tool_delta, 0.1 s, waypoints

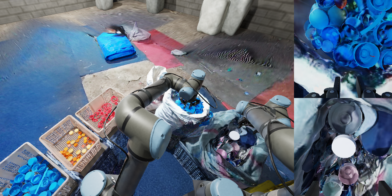R 701 805 432, 0 100 0, 88 0 -48, 87. L 316 759 604, 6 100 5, 95 -4 -30, 28. Camera 1606, 1 74 67, 100 -1 0

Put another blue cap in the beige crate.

R500500500500500500501 L510521503500500502501
